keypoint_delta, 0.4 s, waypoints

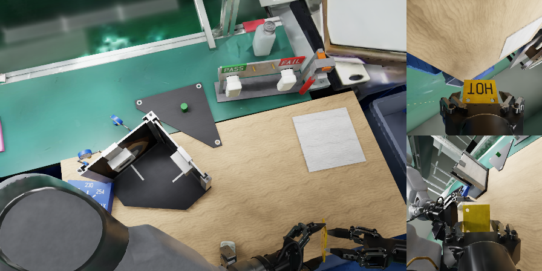R 292 661 -60, -95 28 12, 30 79 53, 62. L 281 660 -60, 88 36 30, -8 -52 85, 87. Camera 768, 0 96 29, 100 0 0

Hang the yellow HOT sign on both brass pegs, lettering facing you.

R500500500502505503498495496 L501500500502510486498495509
